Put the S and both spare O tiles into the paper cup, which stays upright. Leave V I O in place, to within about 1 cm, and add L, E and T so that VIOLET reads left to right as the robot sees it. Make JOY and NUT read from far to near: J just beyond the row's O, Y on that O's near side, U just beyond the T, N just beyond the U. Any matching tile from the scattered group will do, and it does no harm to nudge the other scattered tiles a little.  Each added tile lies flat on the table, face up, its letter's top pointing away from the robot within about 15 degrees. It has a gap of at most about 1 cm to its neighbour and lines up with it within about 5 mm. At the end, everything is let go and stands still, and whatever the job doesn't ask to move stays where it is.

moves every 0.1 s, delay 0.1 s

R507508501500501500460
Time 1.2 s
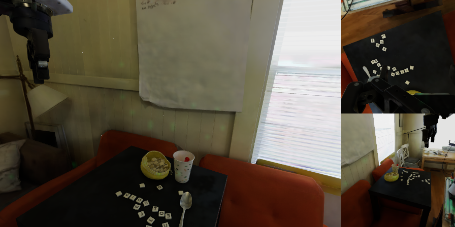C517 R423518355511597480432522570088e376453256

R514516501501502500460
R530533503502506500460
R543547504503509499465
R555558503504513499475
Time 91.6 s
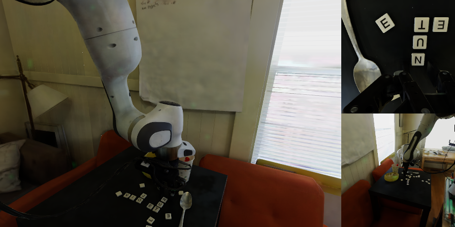C517 R505618375501600500412500548032e449464325

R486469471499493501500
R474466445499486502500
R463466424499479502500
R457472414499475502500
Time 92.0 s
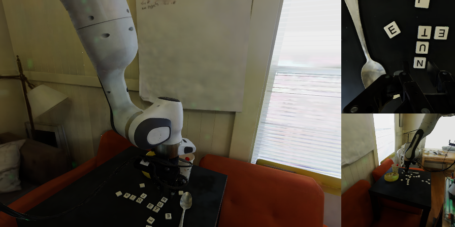C517 R504613369501600500409501542032e446460320

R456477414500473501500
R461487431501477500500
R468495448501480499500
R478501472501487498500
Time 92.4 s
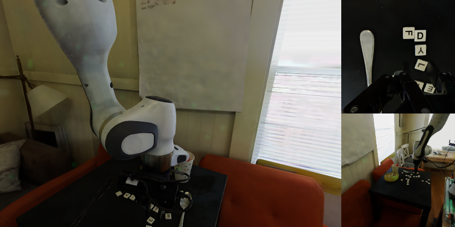C517 R494610343498600498402499520032e440452309

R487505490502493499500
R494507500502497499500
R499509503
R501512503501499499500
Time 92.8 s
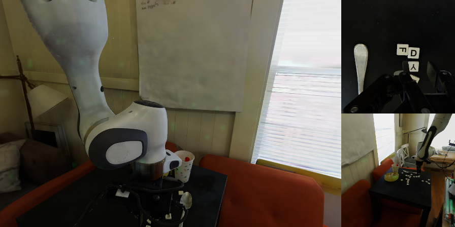C517 R492612341499600499401499516032e440452308

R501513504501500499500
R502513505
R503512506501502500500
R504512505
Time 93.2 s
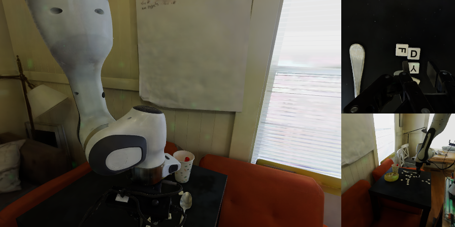C517 R491616342499600499401499517032e443454310

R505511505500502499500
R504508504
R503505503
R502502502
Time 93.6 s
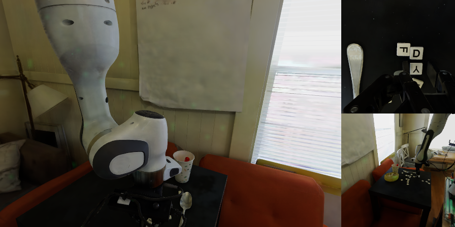C517 R492618343499600499402499518032e445456312

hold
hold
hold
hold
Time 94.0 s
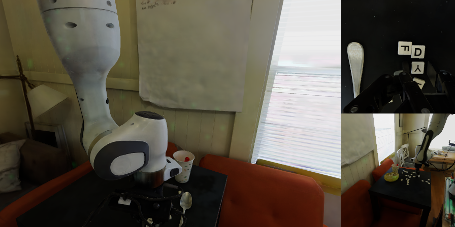C517 R493619344500600499402500518032e446456312

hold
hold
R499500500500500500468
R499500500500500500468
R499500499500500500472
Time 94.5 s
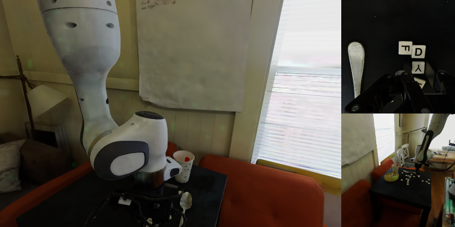C517 R493619344500600499402500518018e446456312

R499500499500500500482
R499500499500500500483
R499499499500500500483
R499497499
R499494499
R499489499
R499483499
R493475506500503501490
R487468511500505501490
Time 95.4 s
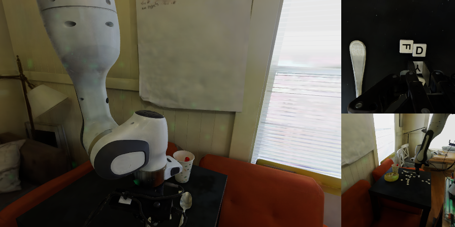C517 R494617345501600500402501519017e444455312

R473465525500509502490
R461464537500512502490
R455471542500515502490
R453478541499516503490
